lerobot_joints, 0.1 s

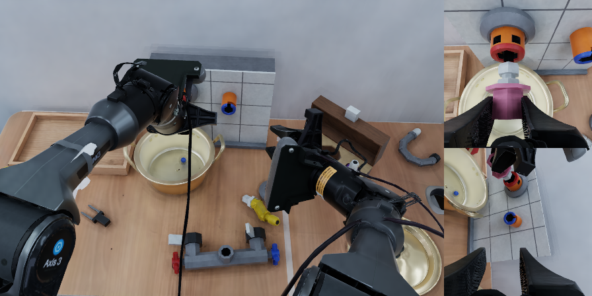R joints -30 72 -27 -85 -55 -16, 314 -104 193, 79 54 -30, 42 -12 90, 35. L joints -19 84 -61 14 40 -24, 369 79 167, 56 -1 -83, -1 -100 1, 29. Camera -133 -41 702, 64 4 -77, 6 -100 0
{"right_j1.pos": -30.0, "right_j2.pos": 71.8, "right_j3.pos": -27.2, "right_j4.pos": -84.6, "right_j5.pos": -55.4, "right_j6.pos": -16.2, "right_grip.pos": 38, "left_j1.pos": -18.9, "left_j2.pos": 84.4, "left_j3.pos": -61.1, "left_j4.pos": 13.6, "left_j5.pos": 39.7, "left_j6.pos": -24.5, "left_grip.pos": 31}

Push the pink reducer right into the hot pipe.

{"right_j1.pos": -30.0, "right_j2.pos": 71.8, "right_j3.pos": -27.2, "right_j4.pos": -84.6, "right_j5.pos": -55.4, "right_j6.pos": -16.2, "right_grip.pos": 39, "left_j1.pos": -18.7, "left_j2.pos": 84.6, "left_j3.pos": -61.6, "left_j4.pos": 13.4, "left_j5.pos": 39.7, "left_j6.pos": -23.8, "left_grip.pos": 0}
